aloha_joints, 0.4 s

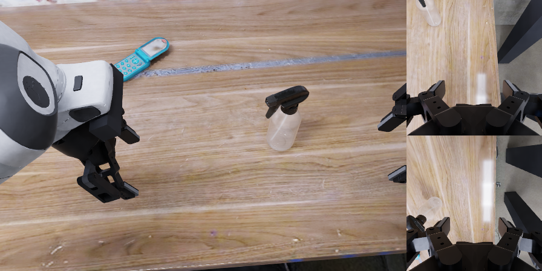R joints 4 -36 -8 -157 13 125 41, 361 -225 272, 8 26 -96, -99 11 -5, 71. L joints -13 -19 11 -150 -31 128 63, 397 146 227, -3 -45 -89, -100 3 1, 85. Camera 88 68 789, 53 -5 -85, -10 -100 0
[-0.235, -0.328, 0.184, -2.625, -0.533, 2.233, 1.103, 1.00, 0.064, -0.620, -0.136, -2.734, 0.233, 2.176, 0.709, 0.83]

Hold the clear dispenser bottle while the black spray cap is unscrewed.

[-0.319, -0.133, 0.250, -2.541, -0.866, 2.229, 1.352, 1.00, 0.121, -0.577, -0.201, -2.754, 0.369, 2.267, 0.638, 0.74]
